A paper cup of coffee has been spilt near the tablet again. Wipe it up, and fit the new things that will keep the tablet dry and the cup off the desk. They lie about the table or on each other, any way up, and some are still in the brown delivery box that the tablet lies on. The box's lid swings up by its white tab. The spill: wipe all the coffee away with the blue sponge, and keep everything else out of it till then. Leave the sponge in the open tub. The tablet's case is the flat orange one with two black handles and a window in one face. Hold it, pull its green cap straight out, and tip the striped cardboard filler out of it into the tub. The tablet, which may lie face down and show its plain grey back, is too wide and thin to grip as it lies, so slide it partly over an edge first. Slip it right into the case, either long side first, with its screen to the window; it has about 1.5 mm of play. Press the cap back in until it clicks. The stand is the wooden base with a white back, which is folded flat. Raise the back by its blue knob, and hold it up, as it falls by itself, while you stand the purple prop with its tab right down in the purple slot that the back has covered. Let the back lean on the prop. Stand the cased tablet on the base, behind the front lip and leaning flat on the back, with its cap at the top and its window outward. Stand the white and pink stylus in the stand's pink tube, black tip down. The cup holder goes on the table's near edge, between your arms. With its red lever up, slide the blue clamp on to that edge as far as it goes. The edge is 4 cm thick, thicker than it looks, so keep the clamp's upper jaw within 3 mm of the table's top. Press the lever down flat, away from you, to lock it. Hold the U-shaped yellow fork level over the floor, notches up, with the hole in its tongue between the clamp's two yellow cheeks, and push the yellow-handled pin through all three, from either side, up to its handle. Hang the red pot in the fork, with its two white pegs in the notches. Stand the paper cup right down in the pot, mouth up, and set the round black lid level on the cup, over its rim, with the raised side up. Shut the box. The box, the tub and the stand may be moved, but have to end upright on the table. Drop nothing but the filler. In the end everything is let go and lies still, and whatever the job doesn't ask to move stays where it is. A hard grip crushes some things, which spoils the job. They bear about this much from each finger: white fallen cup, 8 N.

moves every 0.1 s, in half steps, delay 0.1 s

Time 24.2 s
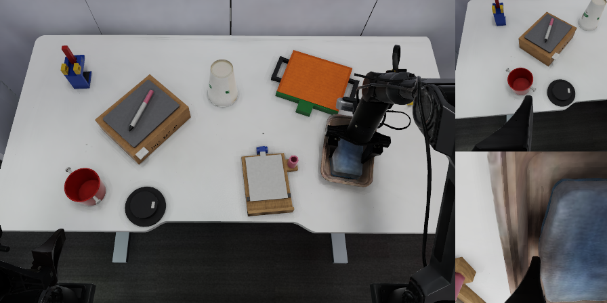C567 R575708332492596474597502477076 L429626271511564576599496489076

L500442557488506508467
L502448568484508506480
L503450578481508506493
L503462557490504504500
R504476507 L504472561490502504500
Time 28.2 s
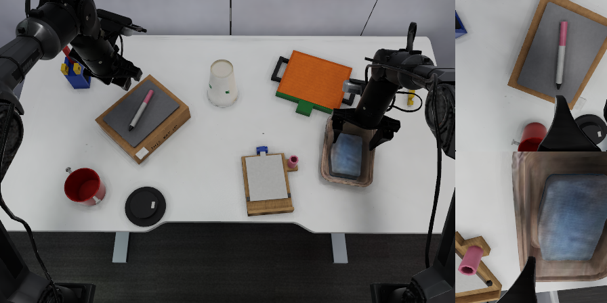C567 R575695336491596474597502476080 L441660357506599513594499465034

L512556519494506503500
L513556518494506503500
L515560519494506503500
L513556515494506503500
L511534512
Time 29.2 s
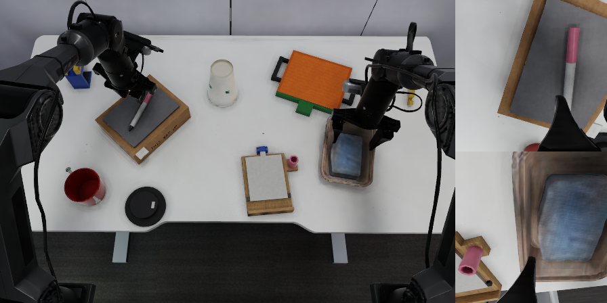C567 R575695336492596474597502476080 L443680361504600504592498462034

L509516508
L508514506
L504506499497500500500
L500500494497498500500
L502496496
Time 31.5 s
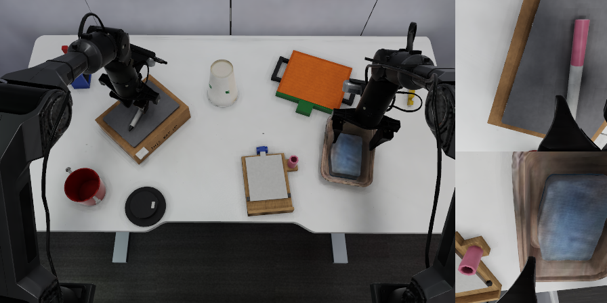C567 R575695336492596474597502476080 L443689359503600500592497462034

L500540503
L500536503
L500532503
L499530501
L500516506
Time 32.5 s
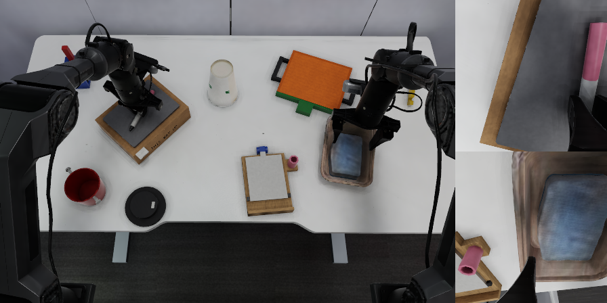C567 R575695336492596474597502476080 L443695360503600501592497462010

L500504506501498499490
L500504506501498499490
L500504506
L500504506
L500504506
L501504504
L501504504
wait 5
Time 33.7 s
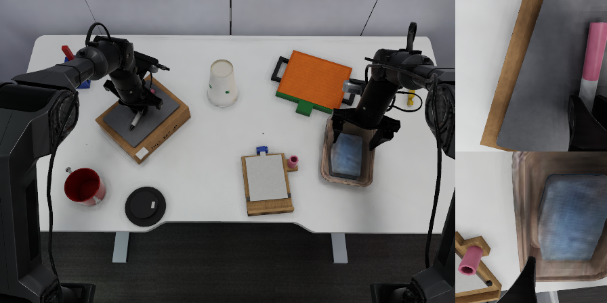C567 R575695336492596474597502476080 L443695360504600501592497462010

hold
L505470493500506500490
L511436488500510500490
L524416484503524500490
L538408482507538502490
L551424482510548502490
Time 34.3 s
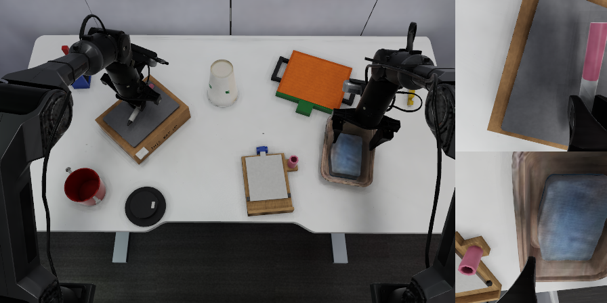C567 R575695336492596474597502476080 L444687360504600503590498457010

L555438483513552502490
L553454485513552502490
L552462486511552503490
L553472487511552503490
L555480486510554505490
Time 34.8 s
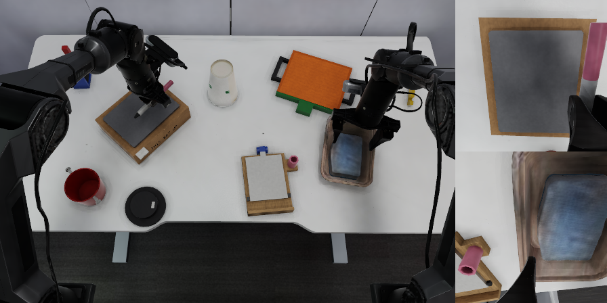C567 R575695336492596474597502476080 L455677357507600507572500431010

L553500485505554506490
L553516485503554506490
L554524489501552507490
L557528492503552506490
L558536493503552506490
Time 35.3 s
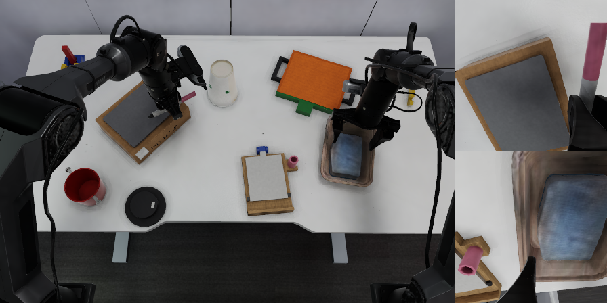C567 R575695336492596474597502476080 L465679353507600506545502411010

L557542492501554507490
L556556490500552508490
L552564489498550507490
L537546494500538506490
L536548495501536504490
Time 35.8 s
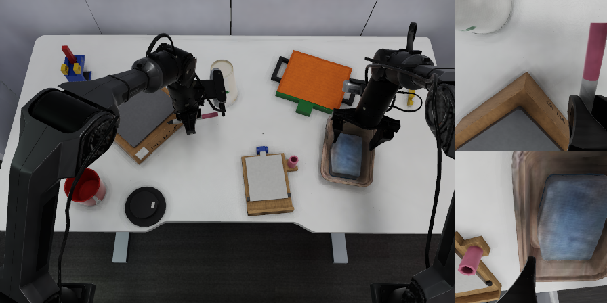C567 R575695336492596474597502476080 L475691351505600501514500401010

L537554496501536504490
L537554496501534504490
L530554495498530504490
L523546496500522503490
L518540500501518501490
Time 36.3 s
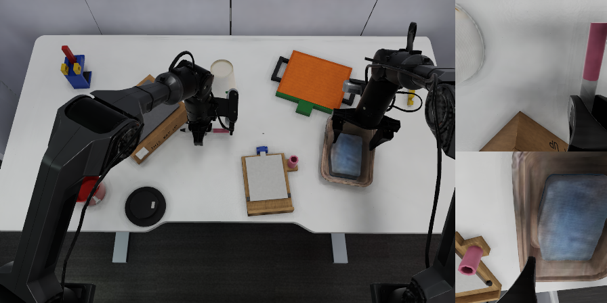C567 R575695336492596474597502476080 L481702350503600497496498400010

L514532501503516503490
L511524503504512502490
L508518503504508502490
L505514503503506500490
L504514504503506500490
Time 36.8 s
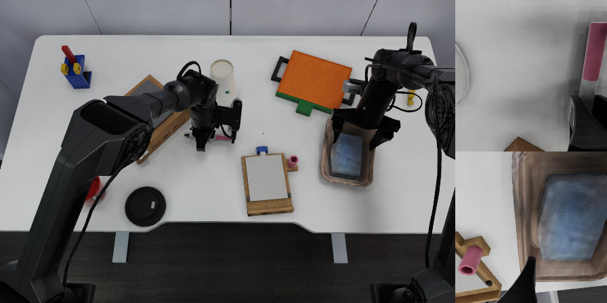C567 R575695336492596474597502476080 L482710349502600497491497400010

L504514504503506500490
L504508504504506502490
L500500503501504501490
L497498500500500500490
L497498497
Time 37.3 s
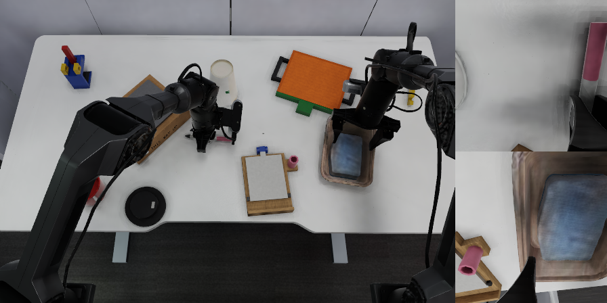C567 R575695336492596474597502476080 L482711349503600497491497400010

L496498498
L496498498
L496498498
L496498498
L496498498
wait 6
R510506529507504496460 L501498501501502501514
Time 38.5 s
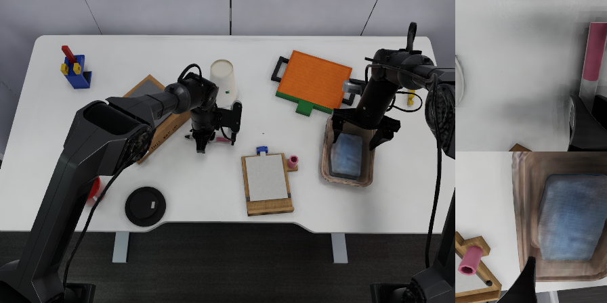C567 R575695336492596474597502476080 L482711349502600497490497401010

R519512558515506492460 L501498501501502501514
R523514565517508492460 L499498501500500500511
R523516573517510492476 L501498501
R523518576519510491489
R522518582520510493500
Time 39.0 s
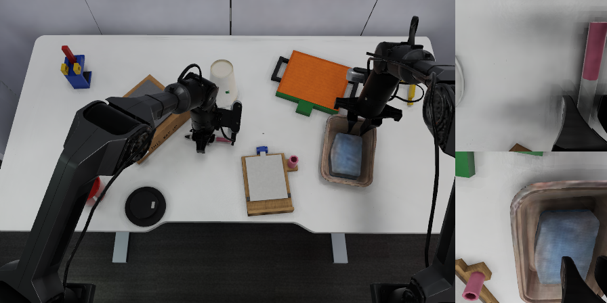C567 R578696346495599484597501474022 L482711349502600497490497401023

R522518588523512493500 L500480500
R523518589523512493500 L500460497499502501500
R523518589523512493500 L500446494
R522518588525510491500 L499448493
R522516582523510493500 L500456492
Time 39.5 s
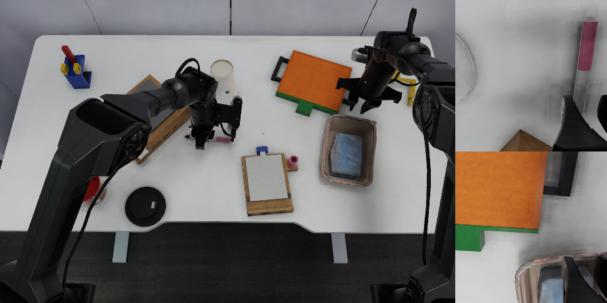C567 R582699363499600499595500468022 L482705349503600497490498401023

R520516573522510494500 L502466490
R517514560519508497500 L502474490
R513512550516508497500 L502486493
R510510542513506496500 L503494495
R509508537511506498500 L503498497
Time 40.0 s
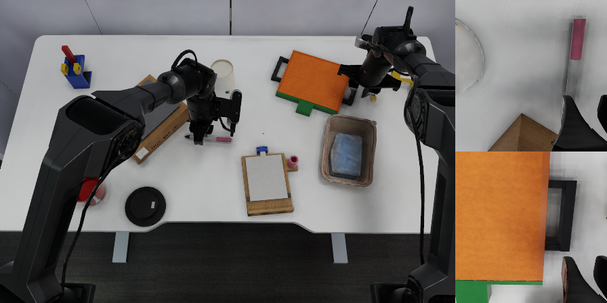C567 R585701375503599512593501464022 L481700349502600497490497401023

R508508530509504498500 L504500499500500500500
R507508526507504499500 L504500502
R507508523507504499500 L505500503
R505508517506504500500 L505500503
R498506510503502500500 L504500502
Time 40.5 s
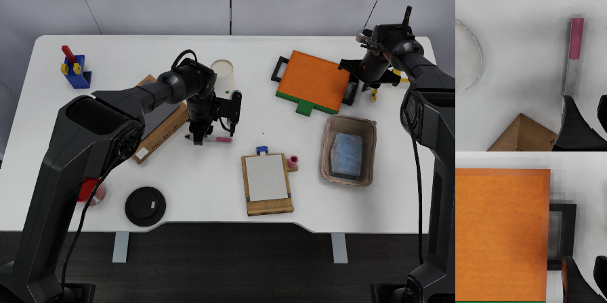C567 R587702380505598517593502463022 L481700349502600497490497401023

R493504504501500501500 L504500502
R491502502 L504500502
R491504502 L504500502
R491504502 L504500502
R491504502 L504500502
R491504502 L504500502
R491504502 L504500502
R493504501 L504500502
R496504501
R497504500
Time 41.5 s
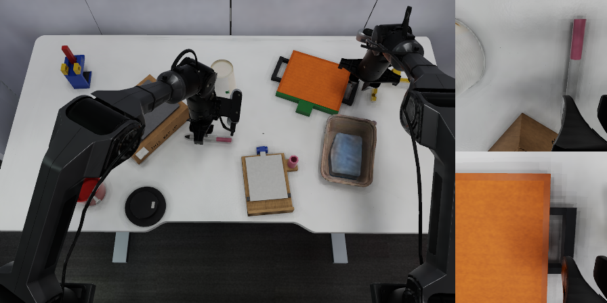C567 R587702381505598518593502462022 L482699350503600497490497401023

R497504500 L501504499
R497504500 L501504499
R497504500 L500502497
R497504500 L500502497
R497502500
R497502500
R497504500
R497504500
R497522505
R498540510
R498536510
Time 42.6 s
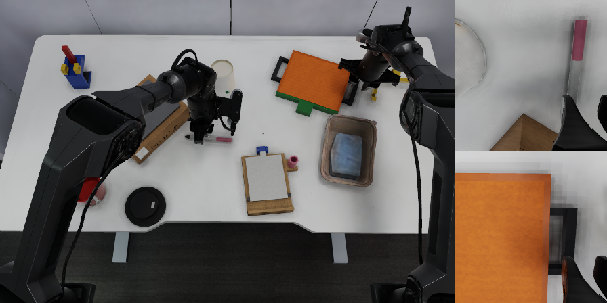C567 R587703381505598518593502462022 L482700350503600497490498401023

R498536510
R499532511
R499530511
R498528510
R498524507
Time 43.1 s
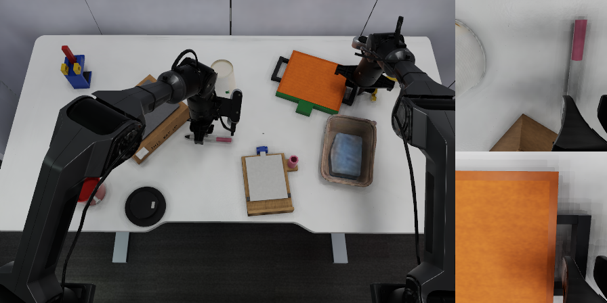C567 R587711382505598517593502462022 L482700350502600497490497401023

R500520508
R498518510
R498516510
R496510504
R495502497
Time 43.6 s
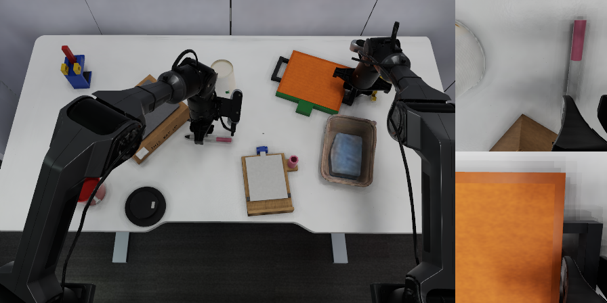C567 R587715383505598517593502462022 L482700350502600497490497401023

R496500498499500501478
R496500498499500501478
R496496501501500501490
R496496501501500501490
R496496501500500500490
